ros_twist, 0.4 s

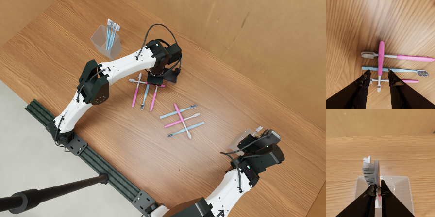R 474 -390 140, 74 -5 -67, -6 -100 1, 4. L 445 105 58, -5 5 -100, -87 -50 2, 35. Camera 170 -147 946, 21 15 -97, 62 -79 1

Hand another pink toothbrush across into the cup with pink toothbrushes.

right_twist: {linear: {x: 0.000, y: 0.000, z: -0.001}, angular: {x: 0.00, y: 0.00, z: 0.00}}
right_gripper: {position: 0.000}
left_twist: {linear: {x: 0.000, y: 0.001, z: -0.002}, angular: {x: 0.00, y: -0.01, z: 0.00}}
left_gripper: {position: 0.035}
